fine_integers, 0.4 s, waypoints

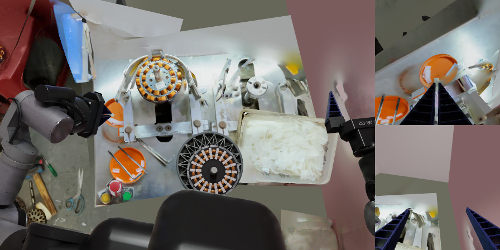R 438 -312 280, 93 26 -27, 28 -96 2, 103. L 340 285 50, 30 -20 -93, 94 -11 33, 8. Camera 136 16 1036, 21 4 -98, 17 -98 0
43789,-31212,27996,-23564,-3483,-17996,10340,34025,28492,4998,21081,18163,1370,766

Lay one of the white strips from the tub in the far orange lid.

43789,-31212,27996,-23564,-3483,-17996,10340,35980,28236,3515,20201,19300,1239,0
